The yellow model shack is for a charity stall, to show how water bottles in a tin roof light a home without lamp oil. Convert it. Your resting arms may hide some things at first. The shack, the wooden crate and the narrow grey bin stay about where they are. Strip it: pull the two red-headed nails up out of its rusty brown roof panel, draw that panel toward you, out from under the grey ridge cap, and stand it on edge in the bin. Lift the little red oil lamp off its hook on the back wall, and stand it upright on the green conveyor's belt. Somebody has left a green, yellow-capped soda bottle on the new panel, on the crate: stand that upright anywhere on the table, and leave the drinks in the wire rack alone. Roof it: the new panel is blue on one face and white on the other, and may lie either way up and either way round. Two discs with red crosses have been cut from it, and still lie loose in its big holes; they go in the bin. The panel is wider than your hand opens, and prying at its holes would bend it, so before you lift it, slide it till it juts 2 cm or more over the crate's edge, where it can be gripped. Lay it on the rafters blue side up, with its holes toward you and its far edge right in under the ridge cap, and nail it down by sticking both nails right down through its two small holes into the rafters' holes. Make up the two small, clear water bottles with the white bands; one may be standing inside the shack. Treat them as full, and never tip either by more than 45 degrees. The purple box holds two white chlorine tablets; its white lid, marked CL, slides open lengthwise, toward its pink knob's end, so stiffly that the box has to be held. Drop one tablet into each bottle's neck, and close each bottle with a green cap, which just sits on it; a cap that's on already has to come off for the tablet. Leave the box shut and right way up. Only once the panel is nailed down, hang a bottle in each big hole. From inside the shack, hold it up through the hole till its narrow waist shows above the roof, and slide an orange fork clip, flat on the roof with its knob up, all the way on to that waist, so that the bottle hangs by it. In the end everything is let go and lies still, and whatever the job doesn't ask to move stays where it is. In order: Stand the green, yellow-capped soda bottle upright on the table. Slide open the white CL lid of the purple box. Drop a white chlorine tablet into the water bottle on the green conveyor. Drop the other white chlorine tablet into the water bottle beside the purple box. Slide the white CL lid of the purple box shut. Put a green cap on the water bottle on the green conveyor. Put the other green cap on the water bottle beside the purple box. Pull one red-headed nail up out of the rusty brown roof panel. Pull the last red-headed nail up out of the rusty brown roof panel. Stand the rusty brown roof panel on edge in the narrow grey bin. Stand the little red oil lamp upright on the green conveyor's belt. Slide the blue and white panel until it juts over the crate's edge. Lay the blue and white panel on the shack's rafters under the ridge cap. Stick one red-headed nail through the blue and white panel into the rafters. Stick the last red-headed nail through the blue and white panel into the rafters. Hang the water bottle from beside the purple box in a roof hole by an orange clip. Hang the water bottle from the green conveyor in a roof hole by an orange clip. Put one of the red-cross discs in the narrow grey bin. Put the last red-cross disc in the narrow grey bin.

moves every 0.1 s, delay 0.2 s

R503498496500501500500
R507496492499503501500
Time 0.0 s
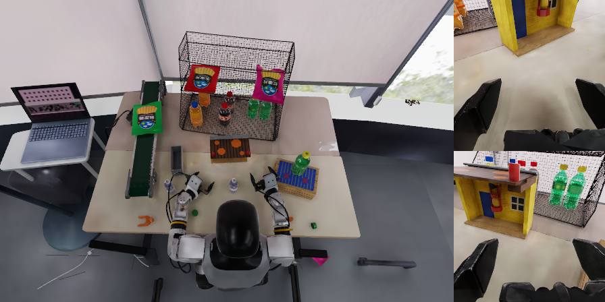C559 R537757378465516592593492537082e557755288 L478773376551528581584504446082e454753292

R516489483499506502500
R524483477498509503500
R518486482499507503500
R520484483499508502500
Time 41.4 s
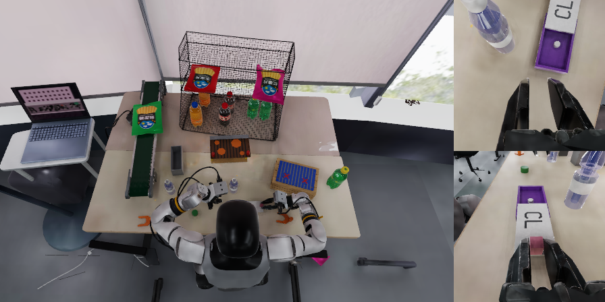C559 R539771340409542497496499600014e581735298 L498762343553584514523501403019e442731315

L517508494500507501500
L519508494500507501500
L516507495500506501500
L513506495500505501500e506497507
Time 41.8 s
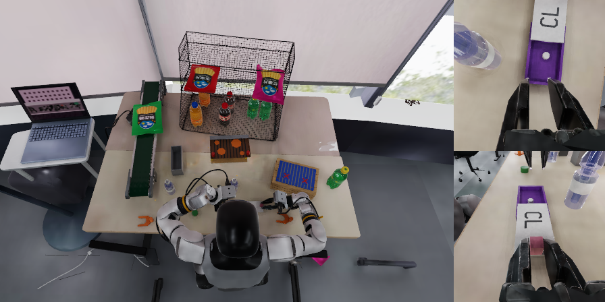C559 R539771340409542497496499600014e581735298 L505765341553584509515501401019e447733318

L510505496500504501500e504496505
L507503493499504500500
L507504494499503500500
L509503494499504500500
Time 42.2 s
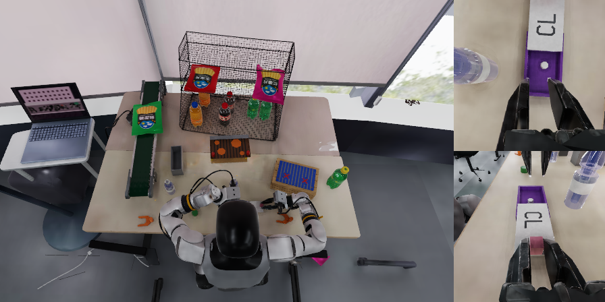C559 R539771340409542497496499600014e581735298 L509767341552585508511502401019e449732320

L510503494499504500500
L509503495500504500500
L506503496500503500500
L504501497
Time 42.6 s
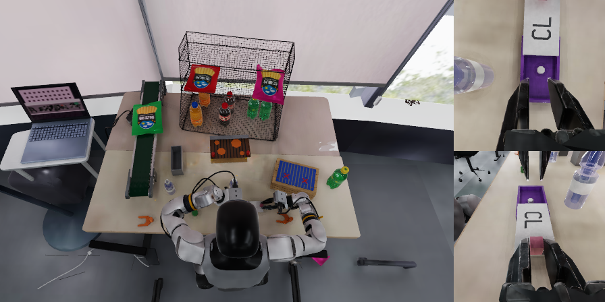C559 R539771340409542497496499600014e581735298 L511767340553585506508501400019e450733321

L503500498
L503500498
L503500498
L502500498
L501500498
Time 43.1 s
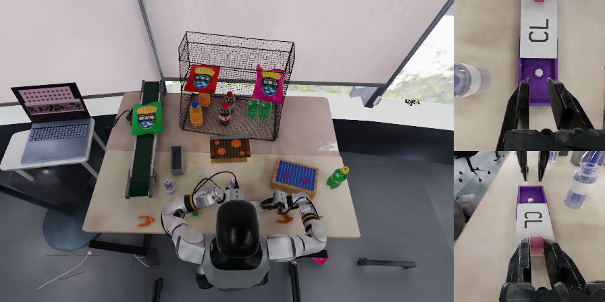C559 R539771340409542497496499600014e581735298 L512768339553585505507501400019e451733321

hold
hold
hold
hold
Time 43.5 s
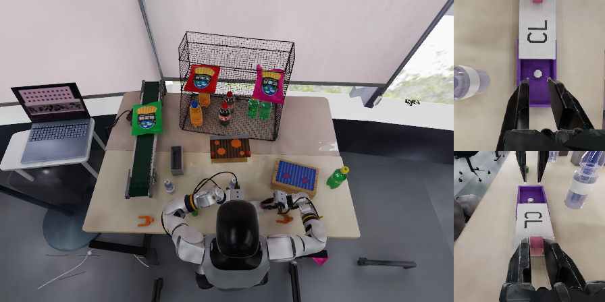C559 R539771340409542497496499600014e581735298 L512768339553585504506501400019e451733321

hold
L501502500
L502504500
L505508500
L506511500
L504509500
L502509501
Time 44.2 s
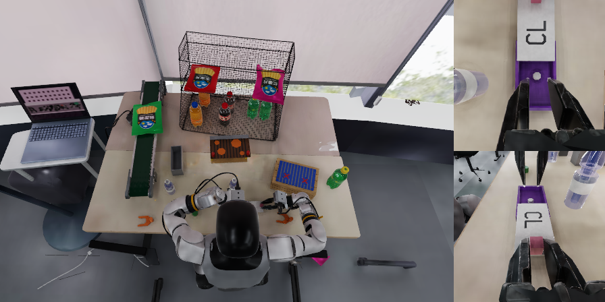C559 R539771340409542497496499600014e581735298 L513769339553585504505502400019e452734321

L502509501499499499500
L503510500
L502507500
L502507500
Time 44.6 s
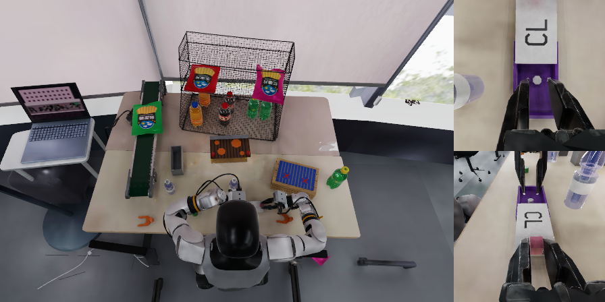C559 R539771340409542497496499600014e581735298 L514772339553585504506501400019e453735321

L501508500
L501507500
L500505500
L500504500
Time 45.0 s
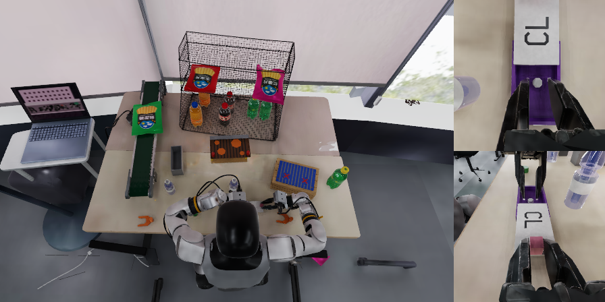C559 R539771340409542497496499600014e581735298 L515775339553585504506501400019e453736320

L500503500
L499503501
L500502500
hold
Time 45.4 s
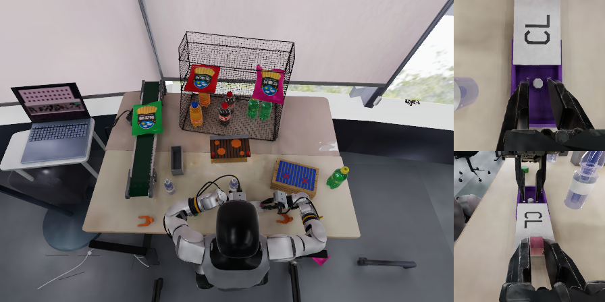C559 R539771340409542497496499600014e581735298 L515775339553584504506501400019e453737320

hold
hold
L499501500500500500480
L500500500500500500480
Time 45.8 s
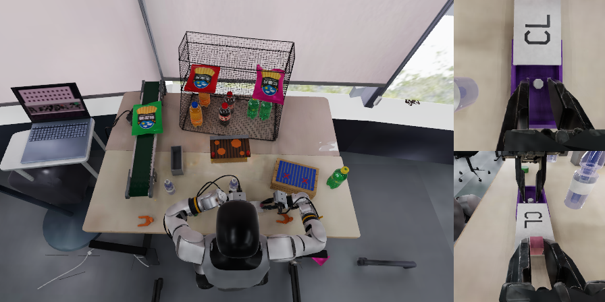C559 R539771340409542497496499600014e581735298 L515776339553584504506501400019e453737320

L500500500500500500491
L499500500500500500491
L499500500500500500491
hold
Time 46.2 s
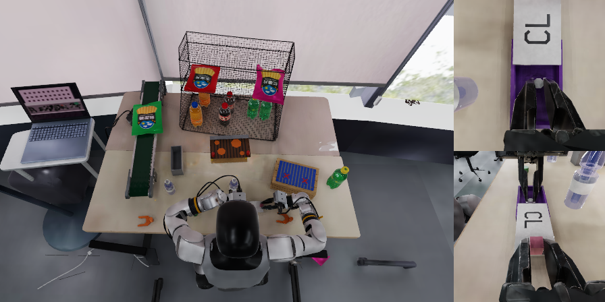C559 R539771340409542497496499600014e581735298 L515776339554584504506501400009e453737320

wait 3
L500498500
L500495500
L500489500
L500483501
L500477501
L499473501499499500491
L497464506499497501491
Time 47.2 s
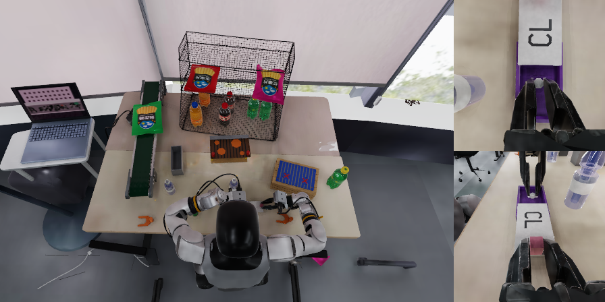C559 R539771340409542497496499600014e581735298 L515772340553584506506502400009e453735321

L496457510499496501491
L494450517498494502491
L491448521498492502491
L487455529497487501491
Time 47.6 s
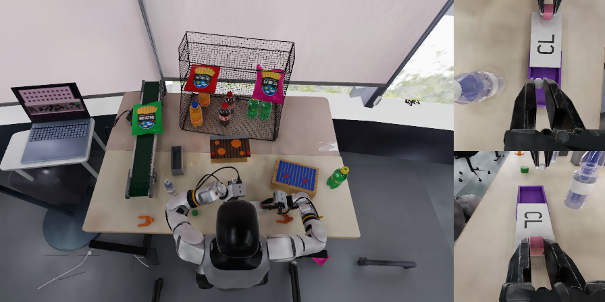C559 R539771340409542497496499600014e581735298 L514759343552585508510504401009e455728326

L485462532496485499491
L489481528496487498491
L493494521498490498491
L496503515499493498491
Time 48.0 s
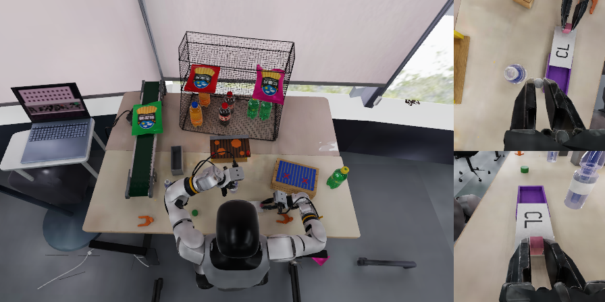C559 R539771340409542497496499600014e581735298 L509744354549586515523504403009e455715330

L496502514500494498491e495494499
L497500512500495499491e495492499
L500502505498498498491
L501504503
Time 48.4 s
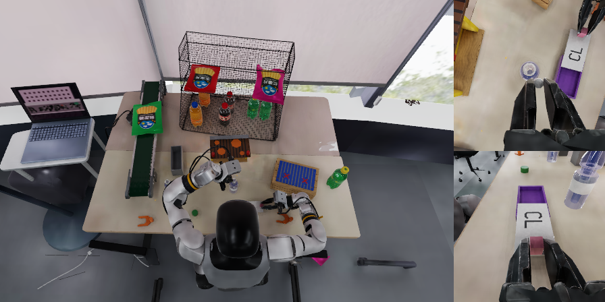C559 R539771340409542497496499600014e581735298 L507744359549585518532502405009e454714330

L500505505500498498491
L499506505
L500503505
L502499503e498494500
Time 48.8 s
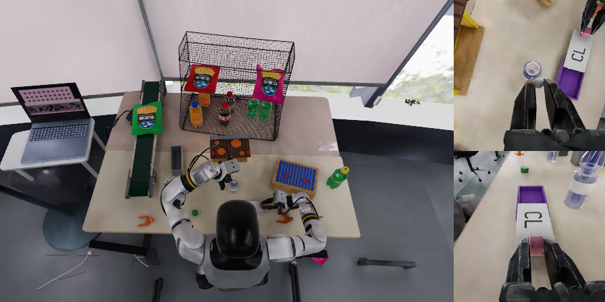C559 R539771340409542497496499600014e581735298 L507746360550585518533500406009e453713330

L501499503e498493500
L502498499
L502498500
L501497501
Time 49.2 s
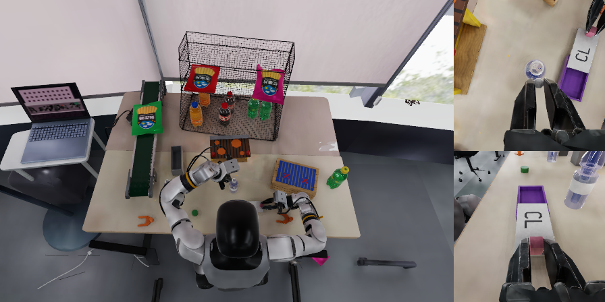C559 R539771340409542497496499600014e581735298 L506747361549585519534501406009e452713329

L501497502
L501497501
hold
hold
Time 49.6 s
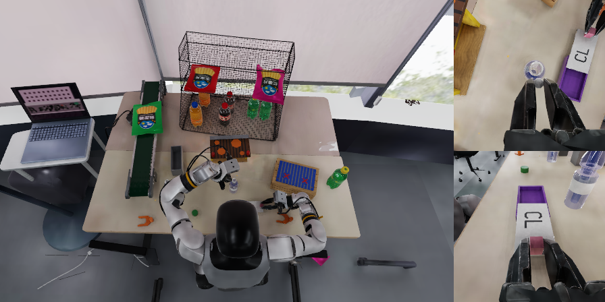C559 R539771340409542497496499600014e581735298 L507747361550585519534501406009e452713329

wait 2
L501501501
L502501501
L505503502
L508505503
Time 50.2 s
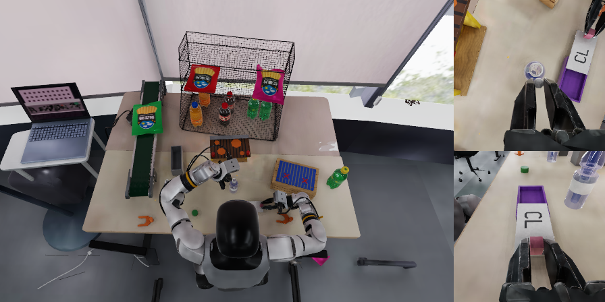C559 R539771340409542497496499600014e581735298 L507747361550585519535501406009e453713330

L506505502
L505505503500499500491
L505505503e502496501
L505506503e502495501
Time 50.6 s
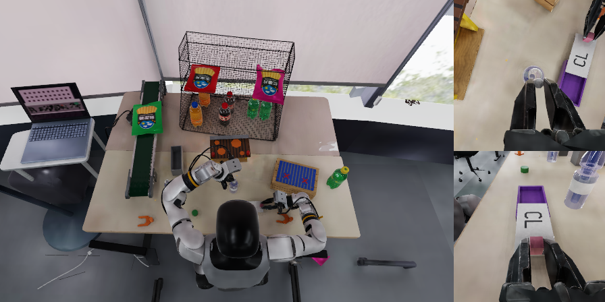C559 R539771340409542497496499600014e581735298 L509748362551584518534499406009e454713330

L505507500
L504509500
L503506499
L502505498
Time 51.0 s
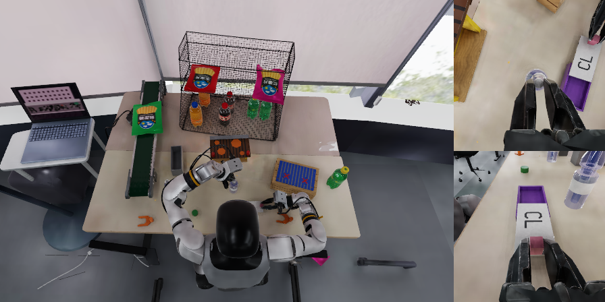C559 R539771340409542497496499600014e581735298 L510749363550584520536501407009e454712331

L501504498
L501503498
L501503498
L501503498
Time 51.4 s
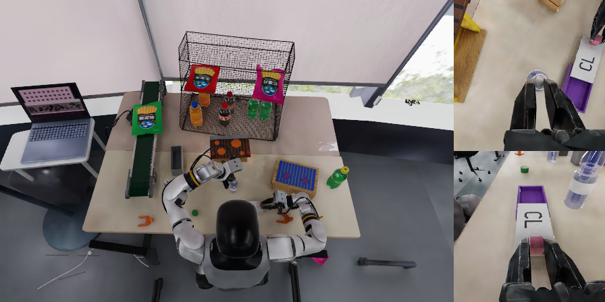C559 R539771340409542497496499600014e581735298 L510750363550584520536501407009e455713331

L501502498
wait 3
L500500500500500500514
L500500500500500500510
L500500500500500500507
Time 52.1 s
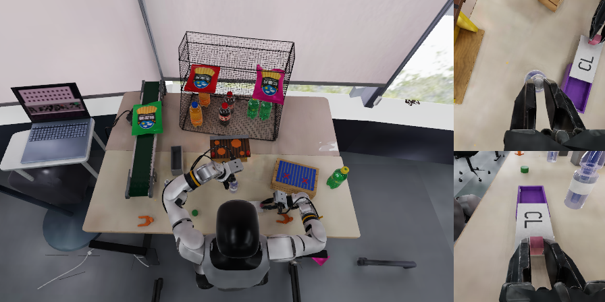C559 R539771340409542497496499600014e581735298 L511750363550584519535500406010e455713331

hold
hold
hold
hold
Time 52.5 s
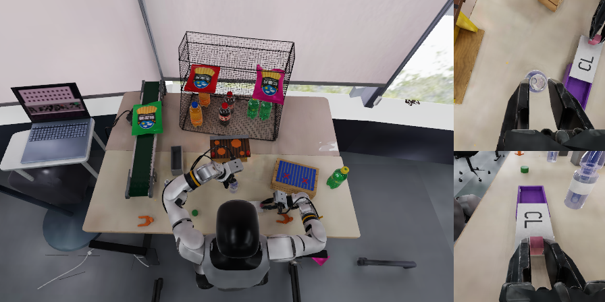C559 R539771340409542497496499600014e581735298 L511750363550584519535500406019e455713331

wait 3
L499498500
L499497500
L498492500
L497487501
L496483500
L496483498
L494486495500500500513
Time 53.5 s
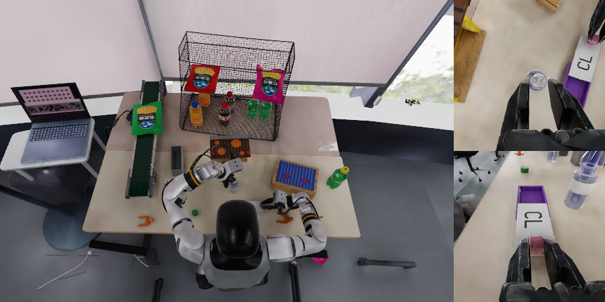C559 R539771340409542497496499600014e581735298 L510748363550584519535501406019e455711331

L493490492500501499513e489488495
L491495488501502499528e484491492
L491500485502504499521
L491505481502505498529
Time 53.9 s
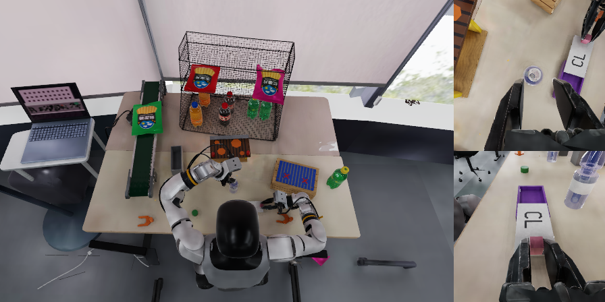C559 R539771340409542497496499600014e581735298 L508744361550584519535501406035e452709330

L490506481502504498519
L492511476502507496518
L493517473503509495509
L495513482503506496500
